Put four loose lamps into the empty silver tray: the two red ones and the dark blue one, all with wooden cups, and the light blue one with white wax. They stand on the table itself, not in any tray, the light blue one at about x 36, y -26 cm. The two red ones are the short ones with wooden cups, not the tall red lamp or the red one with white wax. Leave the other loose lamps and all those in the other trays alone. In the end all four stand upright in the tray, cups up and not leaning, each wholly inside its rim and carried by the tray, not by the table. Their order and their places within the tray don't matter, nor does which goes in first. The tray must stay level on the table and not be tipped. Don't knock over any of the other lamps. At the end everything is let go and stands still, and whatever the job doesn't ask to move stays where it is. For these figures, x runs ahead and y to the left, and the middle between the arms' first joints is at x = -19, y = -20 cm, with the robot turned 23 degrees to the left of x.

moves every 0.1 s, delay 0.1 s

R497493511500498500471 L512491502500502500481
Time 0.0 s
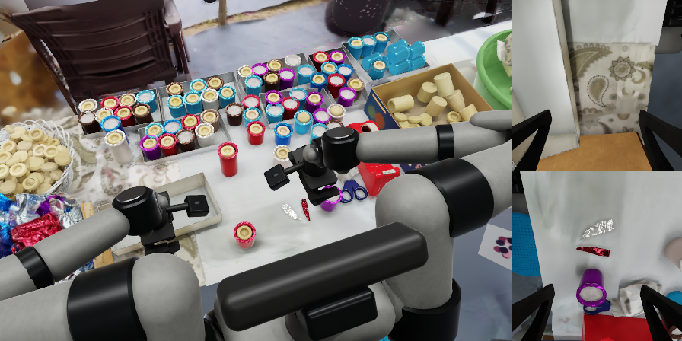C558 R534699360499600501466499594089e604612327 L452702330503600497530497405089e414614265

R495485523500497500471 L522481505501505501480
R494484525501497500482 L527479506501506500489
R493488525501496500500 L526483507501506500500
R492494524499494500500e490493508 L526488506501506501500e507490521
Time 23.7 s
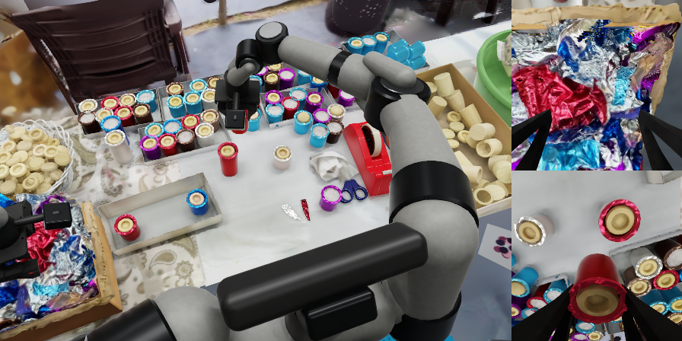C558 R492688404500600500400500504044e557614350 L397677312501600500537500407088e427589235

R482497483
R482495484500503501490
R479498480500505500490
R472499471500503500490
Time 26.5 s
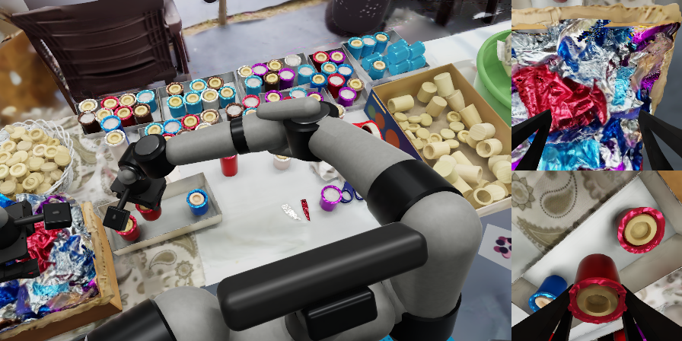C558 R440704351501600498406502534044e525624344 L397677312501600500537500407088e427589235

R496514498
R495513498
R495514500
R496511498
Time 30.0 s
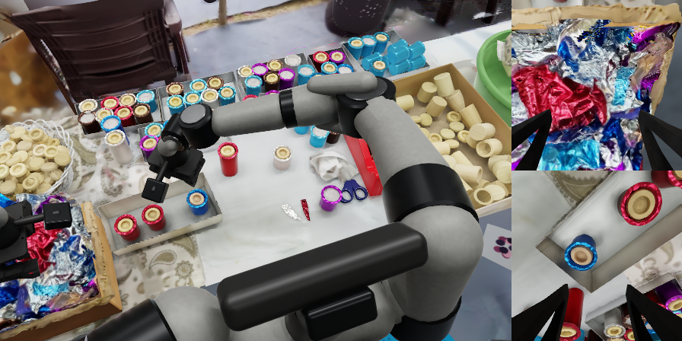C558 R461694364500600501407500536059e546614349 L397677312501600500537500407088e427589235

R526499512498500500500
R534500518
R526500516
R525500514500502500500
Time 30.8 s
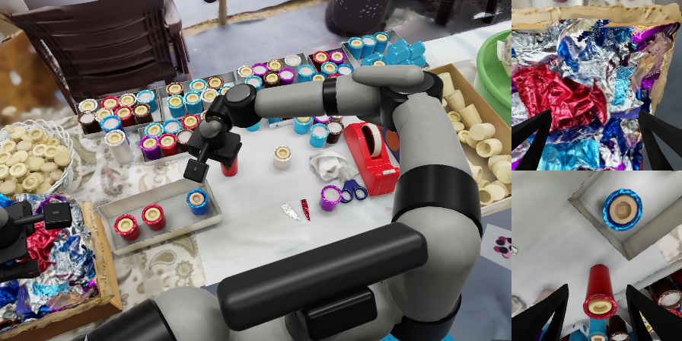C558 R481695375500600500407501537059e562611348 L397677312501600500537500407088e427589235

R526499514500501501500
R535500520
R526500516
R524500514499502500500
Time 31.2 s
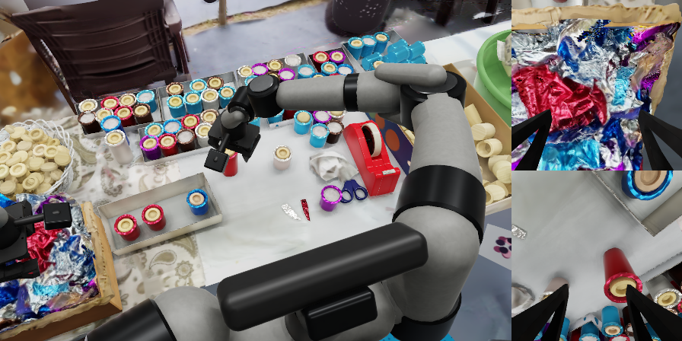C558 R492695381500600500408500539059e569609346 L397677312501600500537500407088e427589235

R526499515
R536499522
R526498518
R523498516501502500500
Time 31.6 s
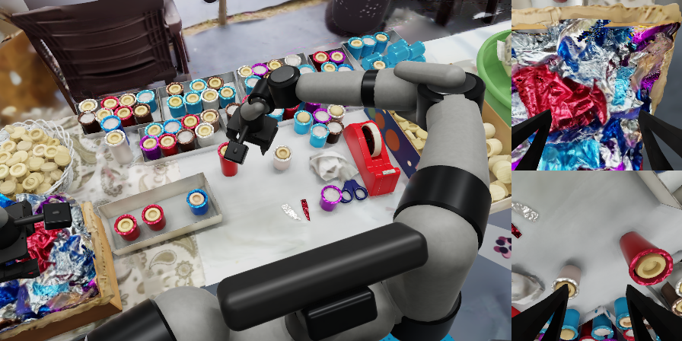C558 R502695386500600499408501540059e574608345 L397677312501600500537500407088e427589235

R525499516
R533499521
R527500518
R525500516500502500500
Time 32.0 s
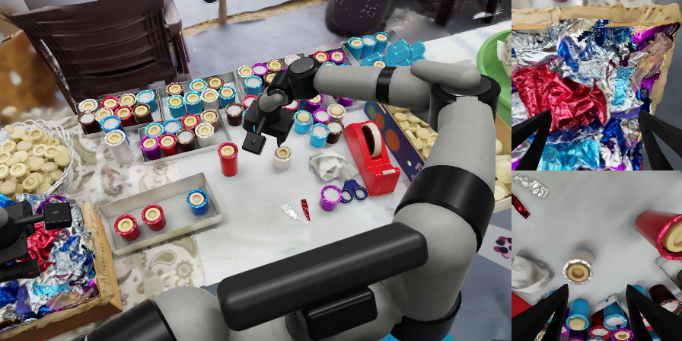C558 R512695392500600500409500540059e579608343 L397677312501600500537500407088e427589235

R526499516
R532499520500502500500
R528499517501503500500
R525500515
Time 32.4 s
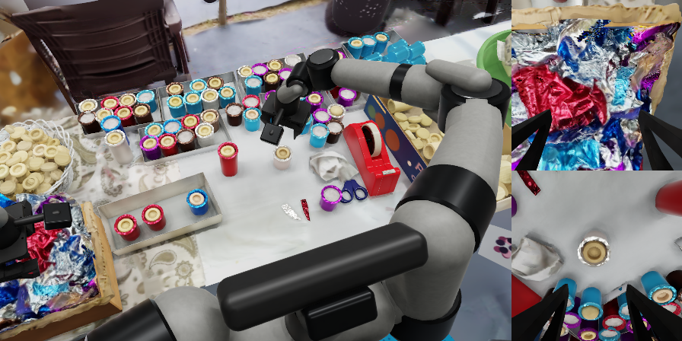C558 R522695398500600500409501542059e582608342 L397677312501600500537500407088e427589235

R526499516
R533499521500502500500
R526500515
R524501513
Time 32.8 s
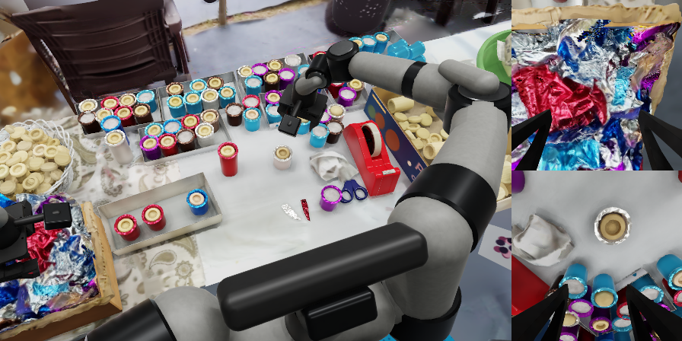C558 R531695404500600500409500542059e584608341 L397677312501600500537500407088e427589235

R526502515
R531503519
R524503513
R513510507
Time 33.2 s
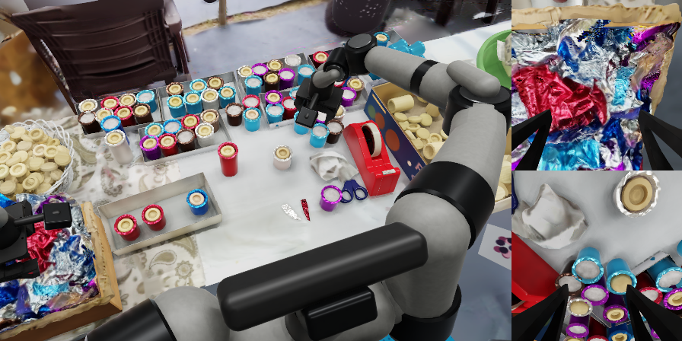C558 R542696410500600500410500543059e585611342 L397677312501600500537500407088e427589235

R508514505
R507516504e501514503
R502510501e501510502
R500508500
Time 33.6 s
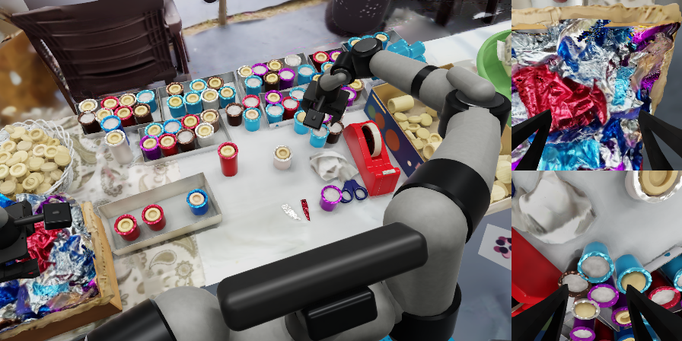C558 R546701412500600500410500544059e585614342 L397677312501600500537500407088e427589235

R501509499
R499508500
R499508500
R499507500
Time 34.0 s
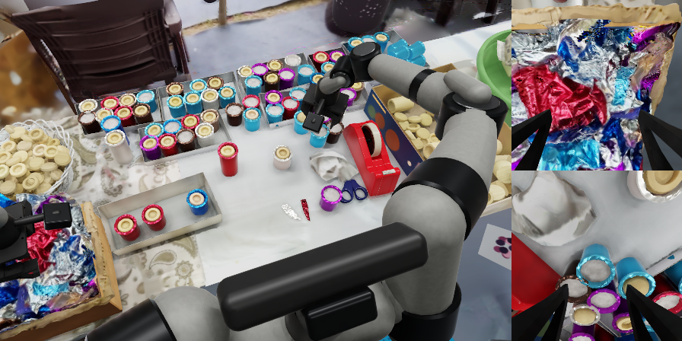C558 R546704412500600500410500543059e584616343 L397677312501600500537500407088e427589235

R499506500
R498505500
R498505500
R499504501
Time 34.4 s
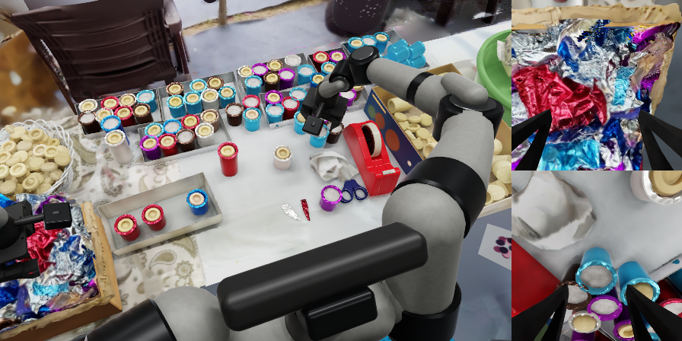C558 R546706412500600500410500543059e584617343 L397677312501600500537500407088e427589235

R500502501
hold
R499498502
R499498502
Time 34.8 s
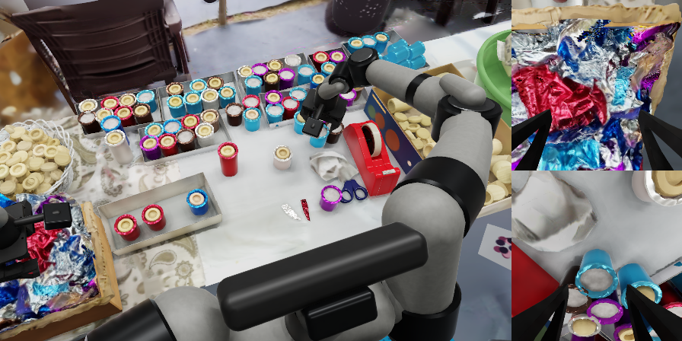C558 R546708412500600500410500543059e584618344 L397677312501600500537500407088e427589235

R499498502
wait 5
R500509498
R500517496
R501523497
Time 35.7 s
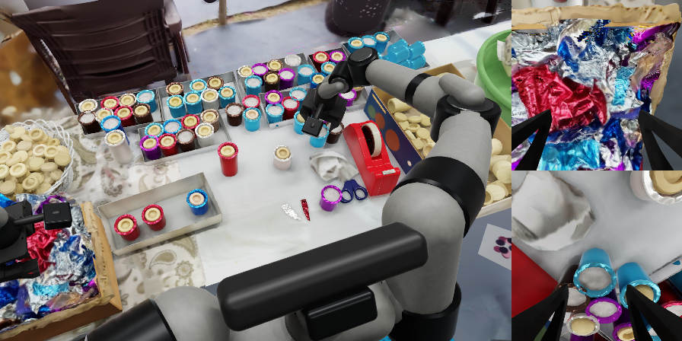C558 R546709412500600500410500543059e583619344 L397677312501600500537500407088e427589235

R501524499
R501520500
R499515500
R499508501500501500477
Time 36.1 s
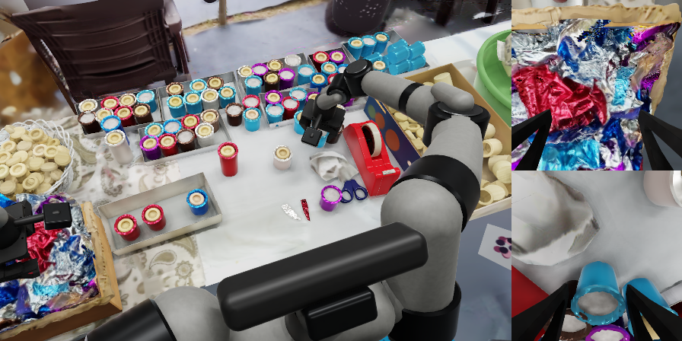C558 R546717411500600499409500542059e582623345 L397677312501600500537500407088e427589235

R500503501501502500477
R500501501501501500487
R501500501500501500494
R502501500500501500494
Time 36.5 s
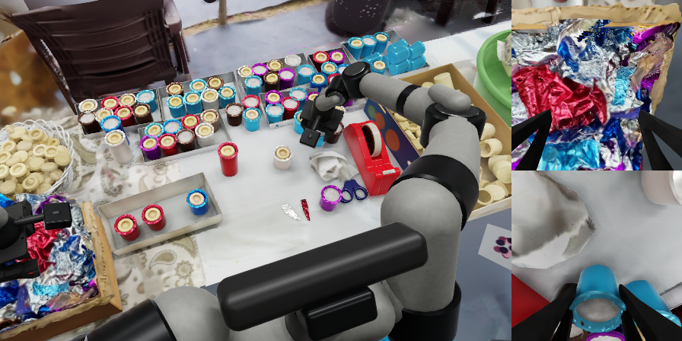C558 R546718412500600500410500543043e582623345 L397677312501600500537500407088e427589235

R502501500500501500494
R500481498500500500504
R498462496
R498448497
R499443502
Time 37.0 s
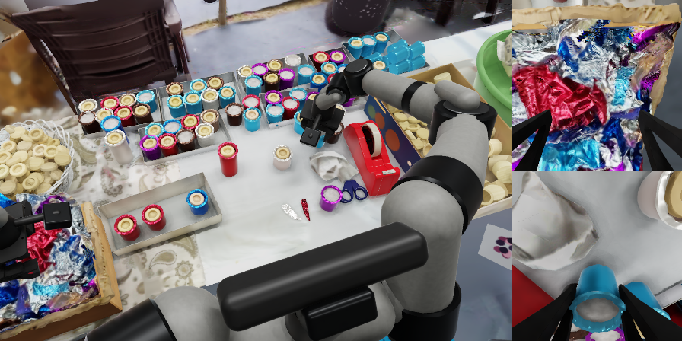C558 R545711409499600498409500542043e584620343 L397677312501600500537500407088e427589235

R502466501
R505490500
R504503498
R503503498
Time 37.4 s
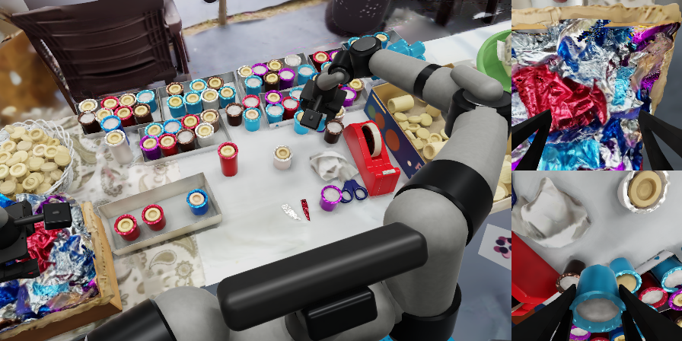C558 R543698410499600501409499542043e586612341 L397677312501600500537500407088e427589235

R503500499
R503500499
R503500500
hold
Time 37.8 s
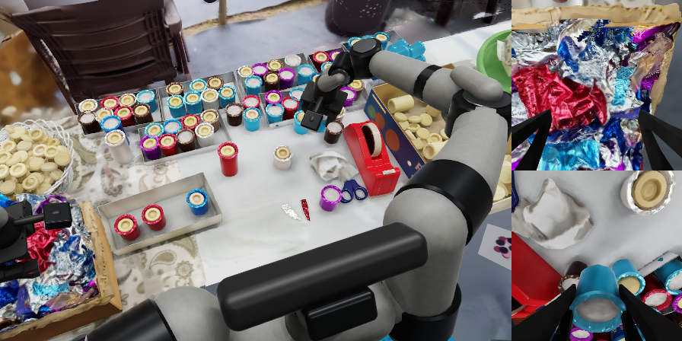C558 R544699410499600500410499543043e586612341 L397677312501600500537500407088e427589235

hold
hold
R487496493500502500500
R475492486500504500500
R466489480500503500500
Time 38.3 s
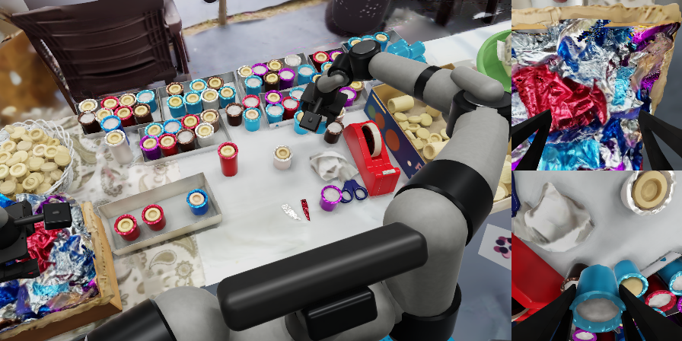C558 R544699409500600499411500546043e587612341 L397677312501600500537500407088e427589235

R476489490
R478490491501503500500
R475492486500505500500
R466490479500504501500
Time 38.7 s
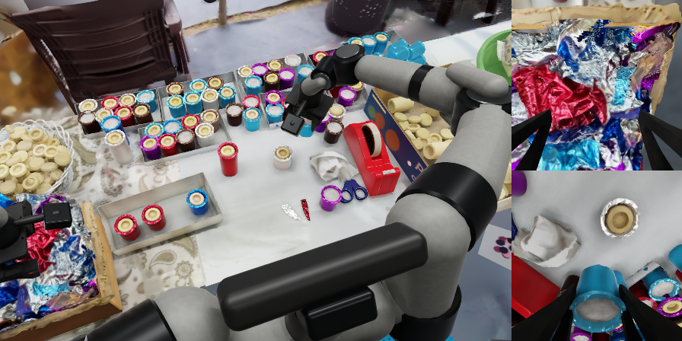C558 R533696402500600499414501551043e586609340 L397677312501600500537500407088e427589235

R475490489
R476491489501503500500
R473492486500506499500
R465489480500506500500
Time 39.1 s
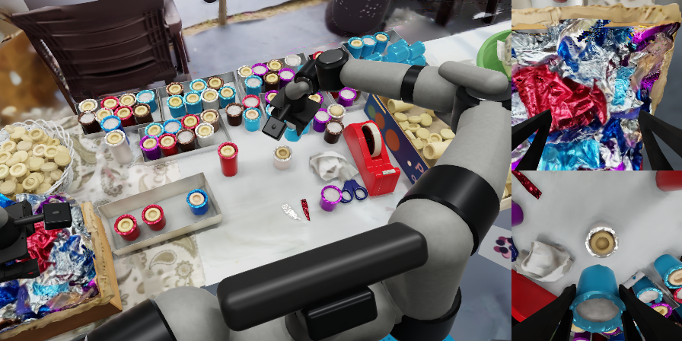C558 R524693397500600500418501558043e585606340 L397677312501600500537500407088e427589235

R472491487
R475493487500503500500
R473495485500506500500
R465493479500506500500
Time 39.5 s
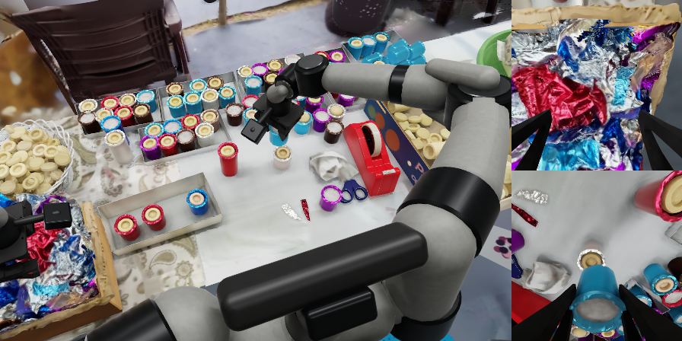C558 R515690393500600500422500563043e582605341 L397677312501600500537500407088e427589235

R471494484
R474497487500503501500
R473499485500507500500
R464499480500507500500
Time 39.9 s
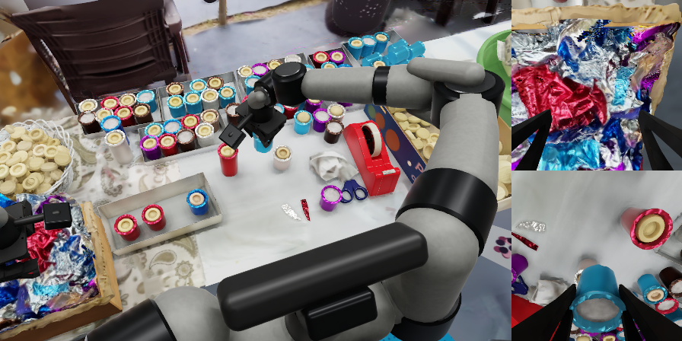C558 R505688386500600499429501571043e577605343 L397677312501600500537500407088e427589235

R470499483
R472499485501503501500
R472499485501507501500
R462499481501507501500
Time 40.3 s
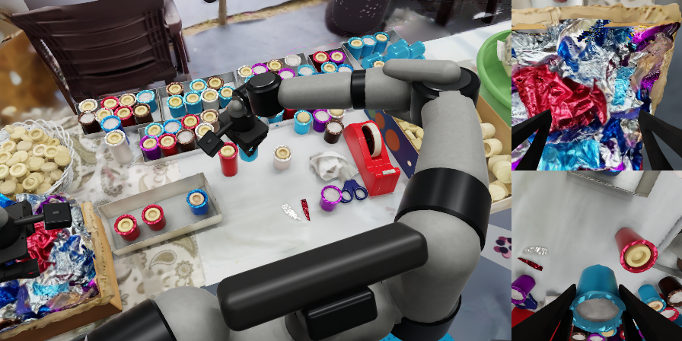C558 R496688380501600498434502575043e571606345 L397677312501600500537500407088e427589235

R470499485501503502500
R470498487501503502500
R470499487501507501500
R461500481501507502500
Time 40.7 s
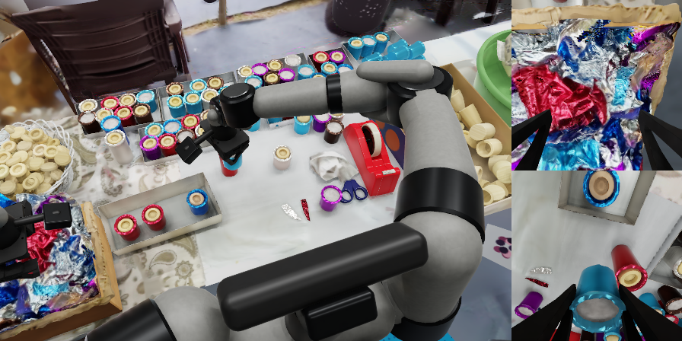C558 R485688374502600499443502582043e562608347 L397677312501600500537500407088e427589235

R470500485501502502500
R473503486501502501500
R472506489502506501500
R463508481501506502500e466521501
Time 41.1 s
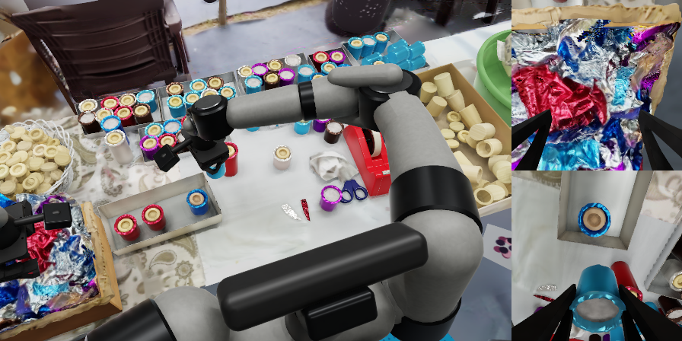C558 R475689369502600499450502586043e552612349 L397677312501600500537500407088e427589235

R471504484500502502500
R473505486501502501500
R473508489502505501500
R463509483502505501500
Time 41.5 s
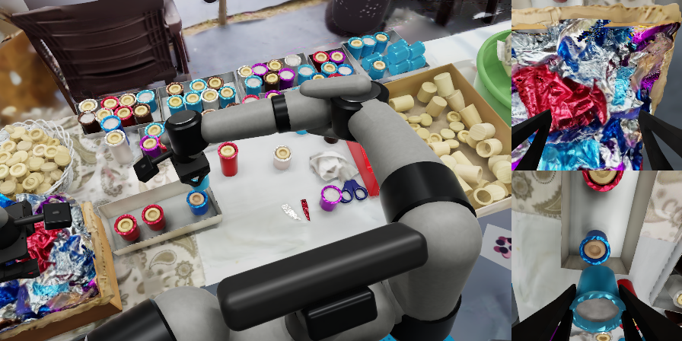C558 R465692363502600498456503590043e542617349 L397677312501600500537500407088e427589235

R471506485
R476506491502501502500
R479510495502503502500
R479518493502503501500
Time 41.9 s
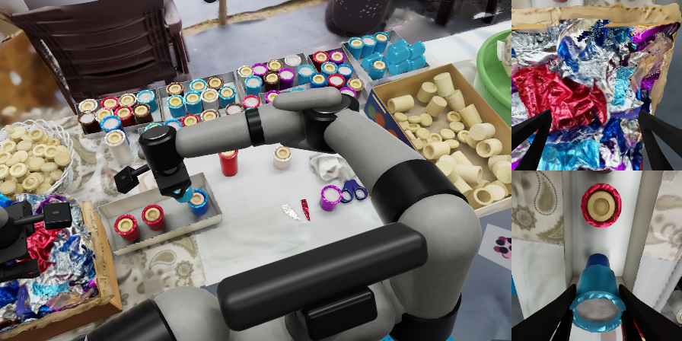C558 R456696357501600498460503592043e532622347 L397677312501600500537500407088e427589235

R480521490
R487524496
R493526499
R495517501
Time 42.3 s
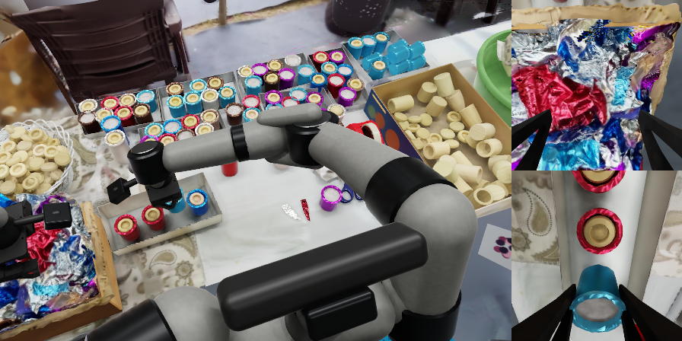C558 R451705354501600497463503593043e526629344 L397677312501600500537500407088e427589235

R494514500502499502500
R493513500502498502500
R494513502502498502500e496503497
R496510501e496500498
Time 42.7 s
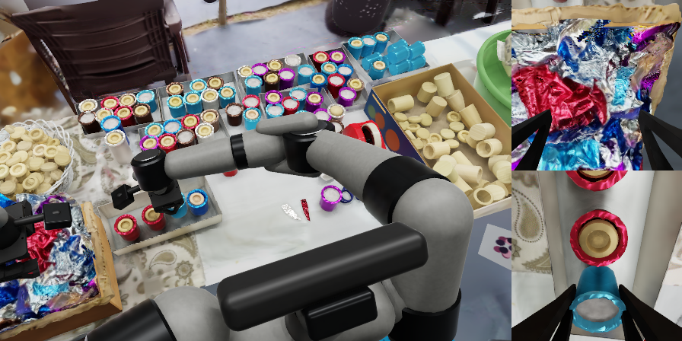C558 R451711354501600498464502593043e525633343 L397677312501600500537500407088e427589235

R495507500
R493505501
R494506500
R495506500
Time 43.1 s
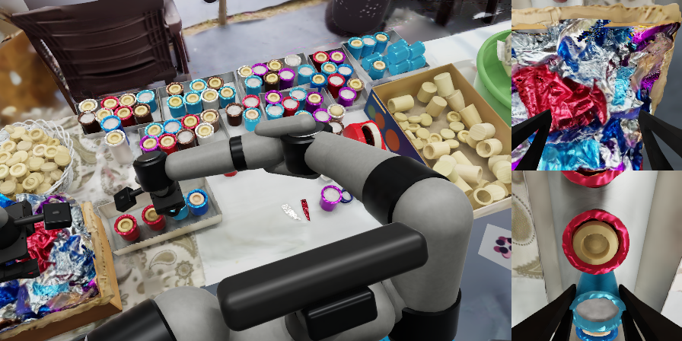C558 R451714355501600498464502593043e525634343 L397677312501600500537500407088e427589235

R495504500
R494503501
R494504501502498502500
R495504501502498502500
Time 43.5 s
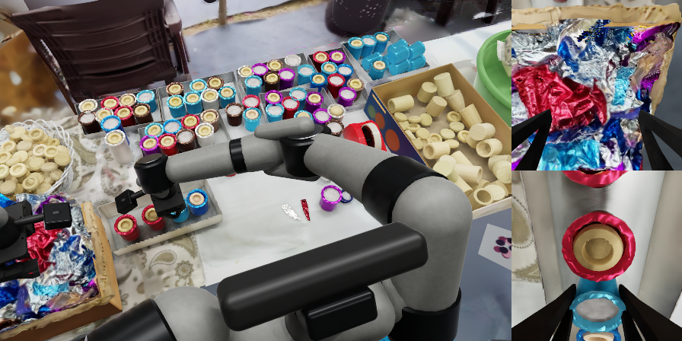C558 R451716354501600497464503593043e524635343 L397677312501600500537500407088e427589235

R495502501502498501518
R495500503502499501518
R495499503502499501514
R495499502502498502500
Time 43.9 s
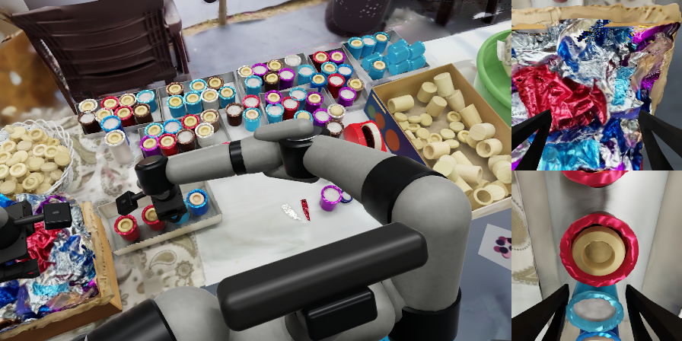C558 R451718354501600497464503593059e524636342 L397677312501600500537500407088e427589235

R495499502502498502500
R497499501
hold
hold
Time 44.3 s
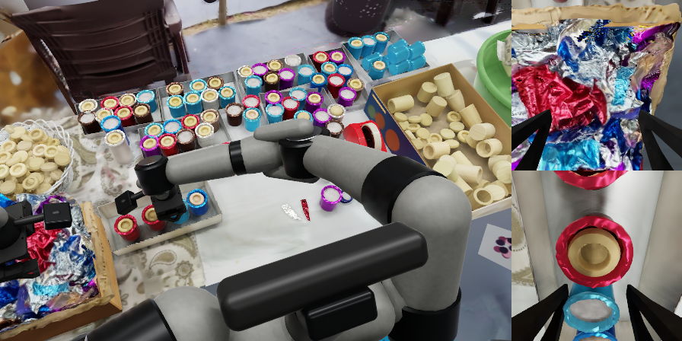C558 R450717355500600499463501593060e524636342 L397677312501600500537500407088e427589235

hold
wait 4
R500483501
R500465501
R501454501500501499530
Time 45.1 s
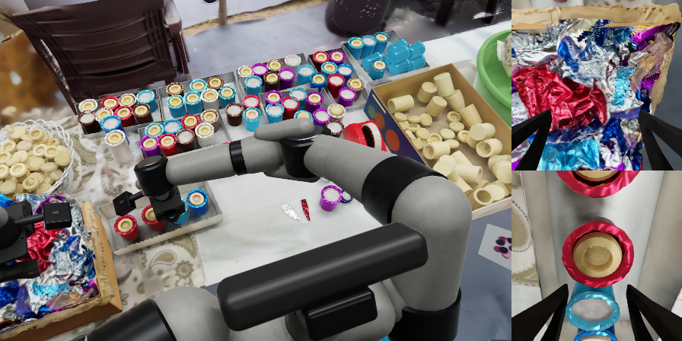C558 R450714354499600500461500592060e525634343 L397677312501600500537500407088e427589235

R503453501499502499530
R505456500499502498518
R505456501
R504473501
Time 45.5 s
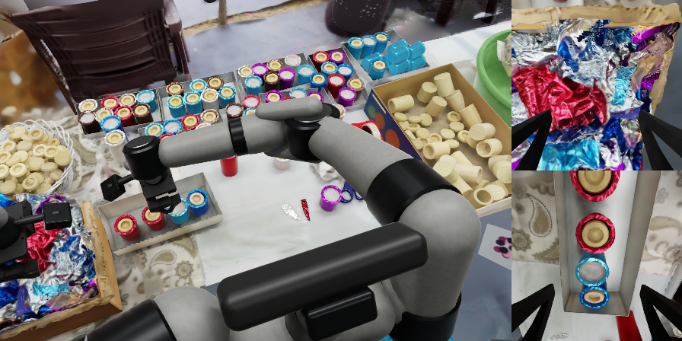C558 R449698354499600500461499592088e526624344 L397677312501600500537500407088e427589235

R504490500
R505501498497502499500
R506502497497502498500
R505502497498501498500
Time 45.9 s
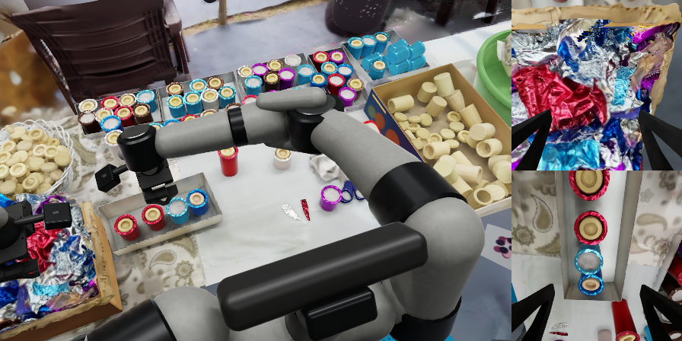C558 R449690356498600502461498592088e526619344 L397677312501600500537500407088e427589235

R504501497
R503501498
R502501499
hold
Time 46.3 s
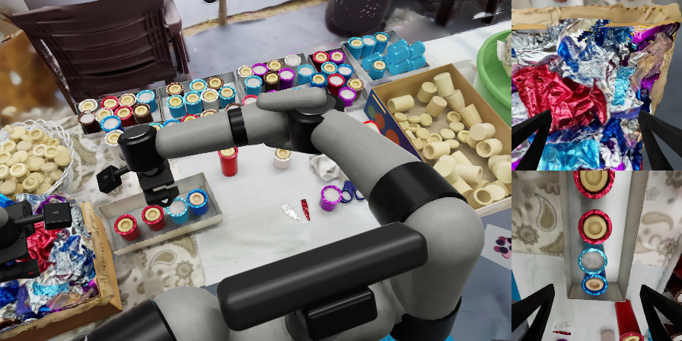C558 R449691355499600500462500592088e526619344 L397677312501600500537500407088e427589235

hold
hold
hold
hold
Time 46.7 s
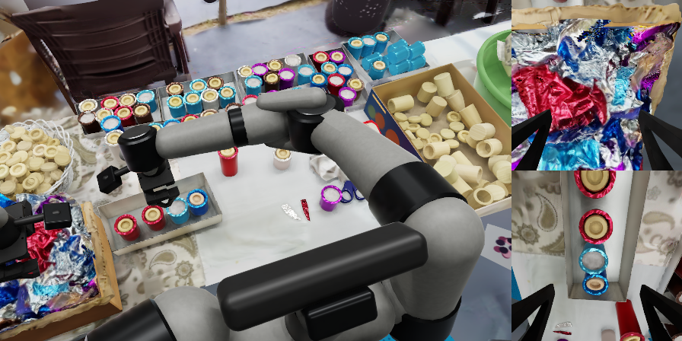C558 R450691355500600500462500593088e526619344 L397677312501600500537500407088e427589235

hold
hold
hold
hold
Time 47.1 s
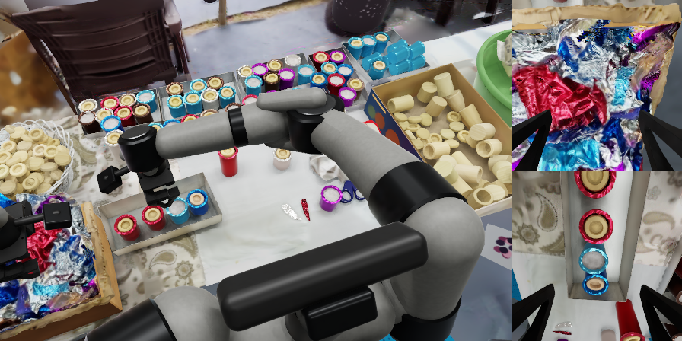C558 R450691355500600500462500593088e526619344 L397677312501600500537500407088e427589235

hold
hold
hold
hold
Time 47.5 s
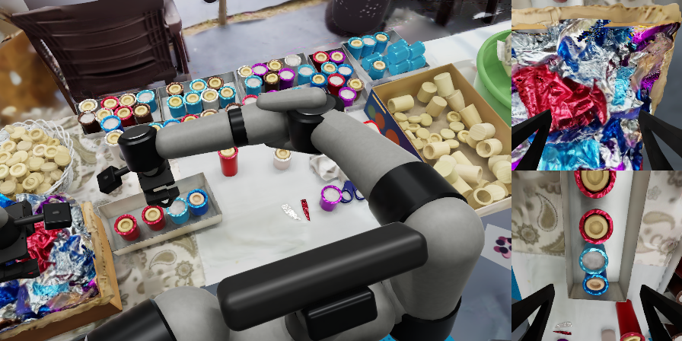C558 R450691355500600500462500593088e526619344 L397677312501600500537500407088e427589235

done
